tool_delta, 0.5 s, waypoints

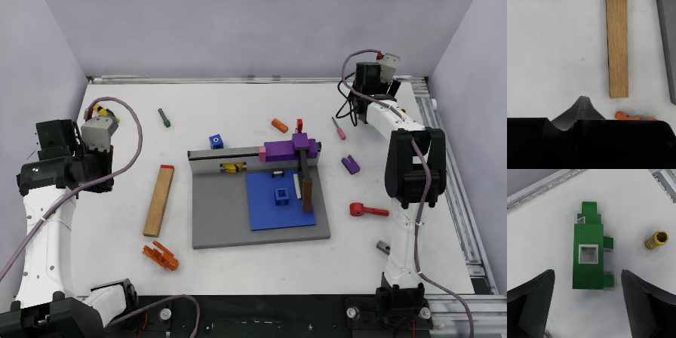R 351 857 766, 44 51 74, 86 0 -51, 67. L -332 750 427, 9 79 60, 99 1 -17, 0. Camera 954, 0 86 52, 100 0 0

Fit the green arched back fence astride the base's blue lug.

R505500501499502501501 L505497501501502501500
